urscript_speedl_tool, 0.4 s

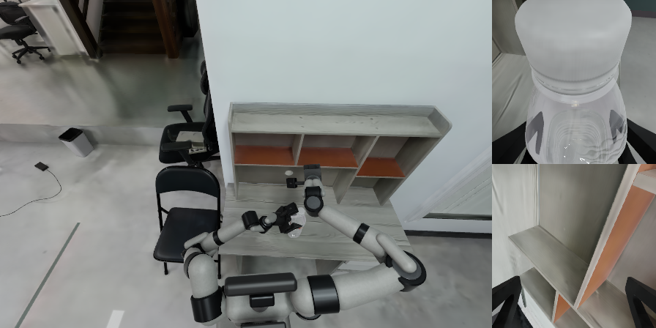R 297 768 588, 31 64 70, -12 -71 70, 89. L 225 906 450, 89 43 16, 18 0 -98, 58. Camera 1135, -1 75 66, 100 1 0

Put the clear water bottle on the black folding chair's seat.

speedl(in_tool([0.000, 0.000, 0.000, 0.00, 0.00, 0.00]), a=5) # right
rq_move(2) # right
speedl(in_tool([-0.113, -0.205, -0.127, 0.29, 0.15, -0.43]), a=5) # left
rq_move(107) # left
